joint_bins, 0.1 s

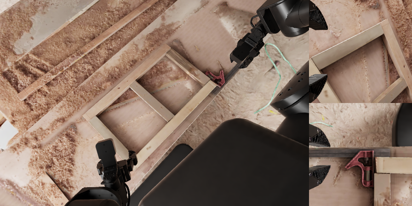R joints -9 -97 62 -91 -4 -6 32, 200 -590 104, 1 0 -100, 100 0 1, 35. L joints 9 18 -24 -135 37 85 27, 288 64 121, 40 -24 -88, -51 -86 0, 85. Camera 139 22 940, 23 -24 -94, -73 -69 0

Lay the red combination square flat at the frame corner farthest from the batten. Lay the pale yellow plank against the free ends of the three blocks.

128 128 128 128 128 128 128 87 128 128 128 128 128 128 128 207
